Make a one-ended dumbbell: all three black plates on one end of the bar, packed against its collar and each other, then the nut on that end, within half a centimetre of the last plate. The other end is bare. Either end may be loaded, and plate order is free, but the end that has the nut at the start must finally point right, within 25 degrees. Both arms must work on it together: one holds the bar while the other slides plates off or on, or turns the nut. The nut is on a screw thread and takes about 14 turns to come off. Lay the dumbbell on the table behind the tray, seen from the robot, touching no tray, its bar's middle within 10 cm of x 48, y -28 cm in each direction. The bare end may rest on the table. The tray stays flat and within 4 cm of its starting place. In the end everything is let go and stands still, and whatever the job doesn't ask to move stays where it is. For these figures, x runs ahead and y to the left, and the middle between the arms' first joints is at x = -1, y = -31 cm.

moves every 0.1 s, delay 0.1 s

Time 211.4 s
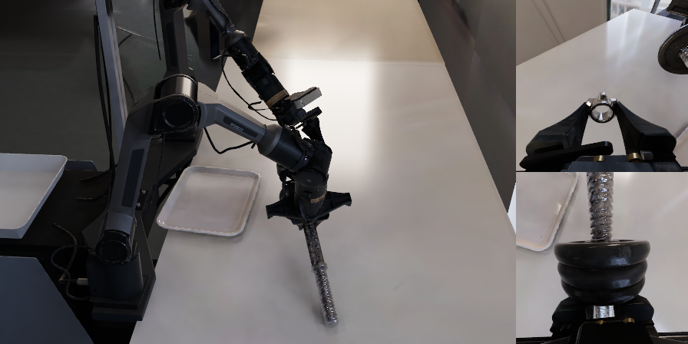C532 R524693505503589545599491512022 L533686563557566450429507430046

R503493502 L483469485485517492490
R503493502 L482469485486518493490
R503494503 L481469486487519493490
R503493503 L481470486488520494490
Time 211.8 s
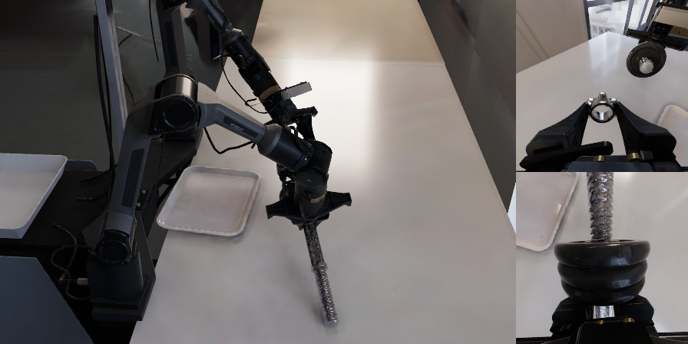C532 R524693505503589545599491512022 L526680558546553429416501446046

R503493502 L480471487489520494490
R503493502 L480472487491520494490
R503493502 L481473488492520494490
R503493502 L483474488494521494490
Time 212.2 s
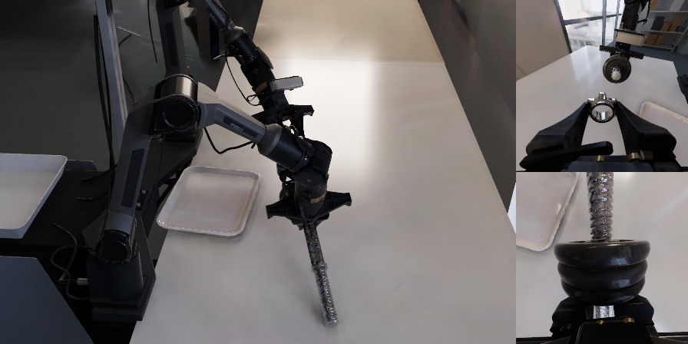C532 R524693505503589545599491512022 L518675553529544415405499467046

R503493502 L484474489494521494490
R503493502 L491479493491505515490
R503493502 L498484496489490536490
R503493502 L504488499489479551490
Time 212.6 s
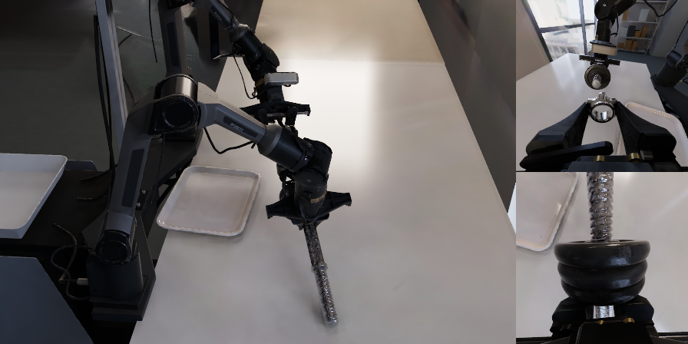C532 R524693505503589545599491512022 L512671550514540409404483478046

R503493502 L507489500489475556490
R503493502 L507489500488474558490
R503493502 L507489500488474558490
R503493502 L508489500492482537490
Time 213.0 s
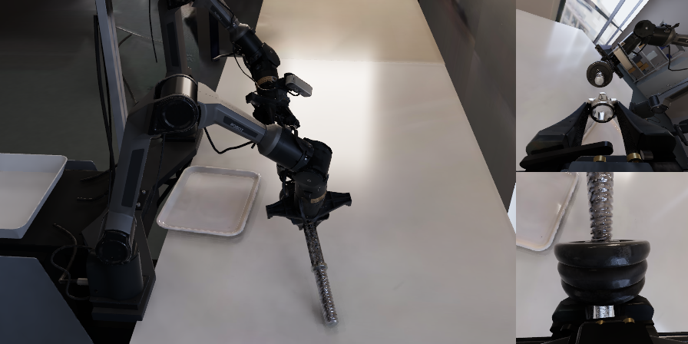C532 R524693505503589545599491512022 L512671551513540409447425460046

R503494503 L508489500496490517490
R503493502 L508489500498496502490
R503493502 L508489500499498498490
R503493502 L508489500499499496490
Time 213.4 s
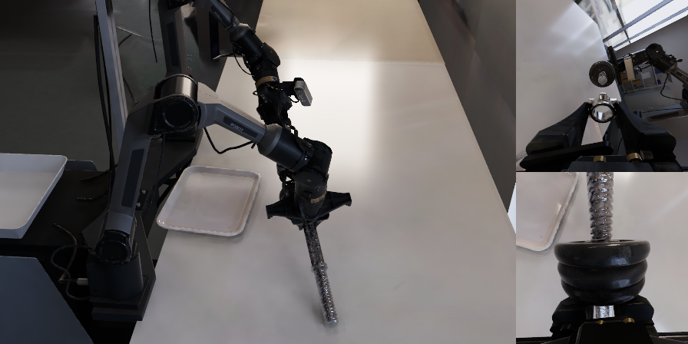C532 R524693505503589545599491512022 L512671551513540409465416458046

R503493502 L508489500499499496490
R503493503 L507490500499499496490
R503493502 L505493501
R503493502 L503495501
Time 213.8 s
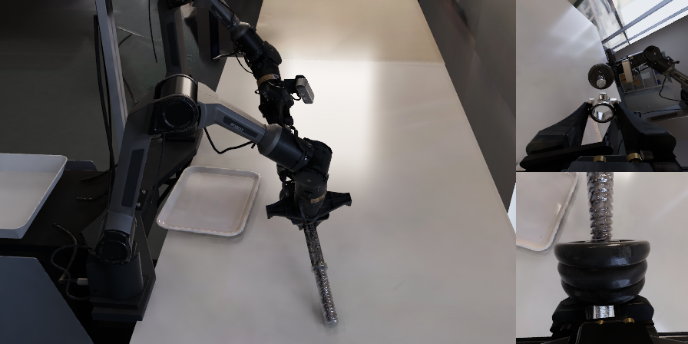C532 R524693505503589545599491512022 L513669550515539409463417459046

R503493503 L501498500
R503493502 L501499500
R503493502
R503493502
R503493502 L506504488499498504490
R503493502 L510507477498497507490
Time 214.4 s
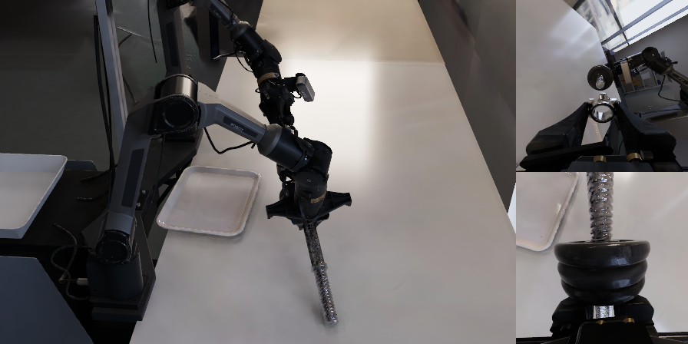C532 R524693505503589545599491512022 L514669550515538409462417459046

R503494502 L509508479499497507490
R503493503 L509510479499497508490
R503493502 L508511479499497509490
R503493502 L509511479498497509490
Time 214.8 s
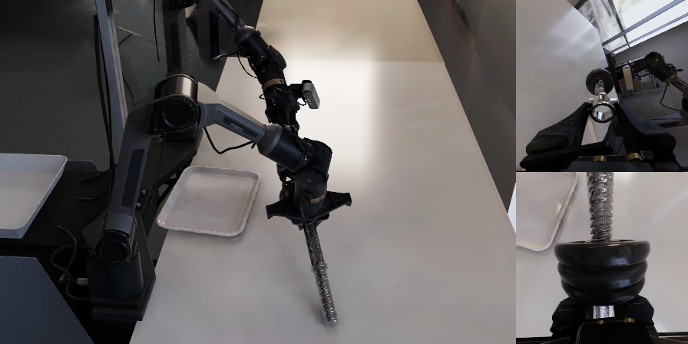C532 R524693505503589545599491512022 L518671543516538409469414459046

R503493503 L505508485499497507490
R503493503 L504508487499498506490
R503494502 L503507488499498505490
R503493502 L502508488499499504490
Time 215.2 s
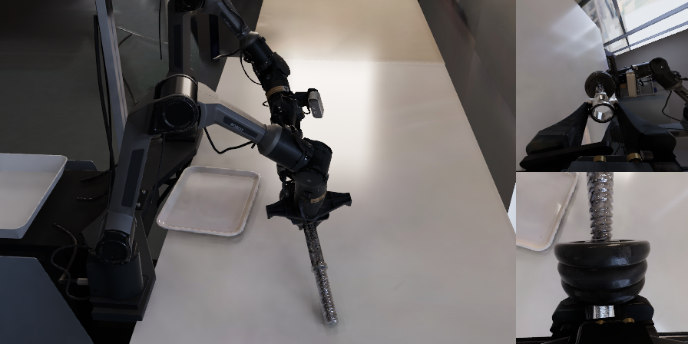C532 R524693505503589545599491512022 L519672539516538409474412459046

R503493502 L502507489500499504490
R503493502 L501507490500499503490
R503493502 L501507490500499503490
R503493502 L501507490500499503490
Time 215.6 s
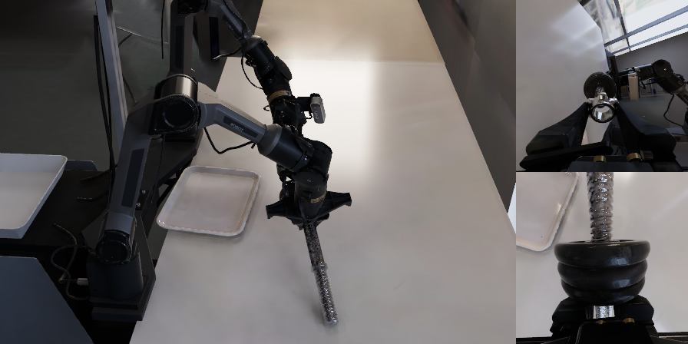C532 R524693505503589545599491512022 L520674536517537409476412459046

R503493503 L500507492
R503493502 L500506494
R503493502 L499505496
R503493502 L499504497
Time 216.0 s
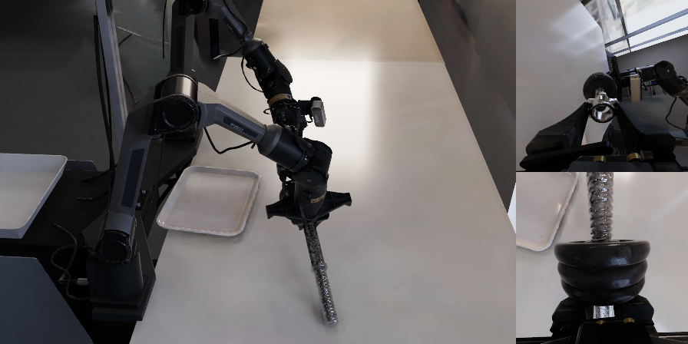C532 R524693505503589545599491512022 L520674534517538409477412459046

R503493502 L499504498
R503493502 L499504498
R503493502 L499504498
R503493502 L499503499
R503493502
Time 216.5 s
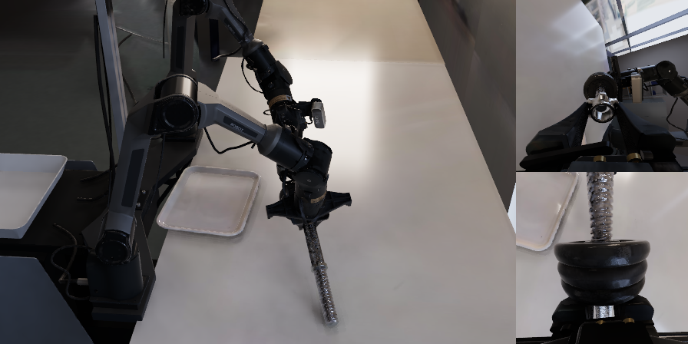C532 R524693505503589545599491512022 L520675534516538409478411459046

R503493502
R503493502
R503493503 L499502498500500502490
R503493503 L498503497
R503493502 L498502498
R503493502
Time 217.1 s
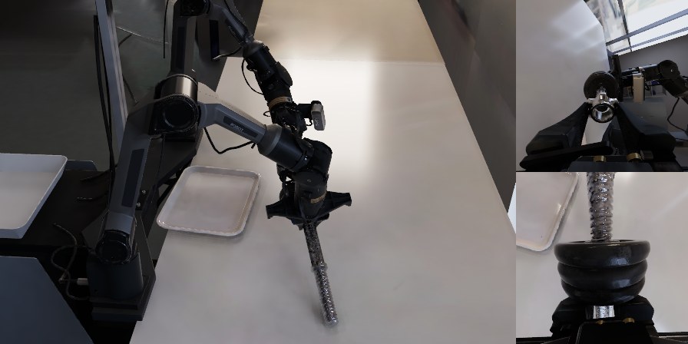C532 R524693505503589545599491512022 L520676533516538409479411459046

R503493502
R503493502
R503493503
R503493503
R503493502
R503493502
R503493502 L499501500500499501490
R503493502
R503493503
R503494503 L498501500
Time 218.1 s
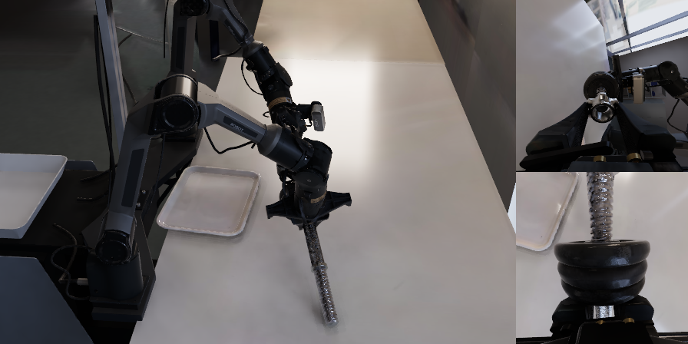C532 R524693505503589545599491512022 L520676533516538409480411459046

R503493502 L498501500
R503493502
R503493502
R503493502
